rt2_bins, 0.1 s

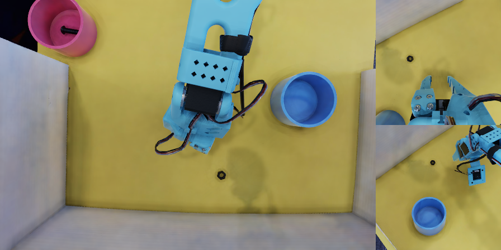R 272 -32 51, 32 -5 -95, -39 -92 -9, 27. Camera 233 -41 446, 4 -1 -100, -5 100 -1

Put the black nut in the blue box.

0 133 133 127 128 126 134 195
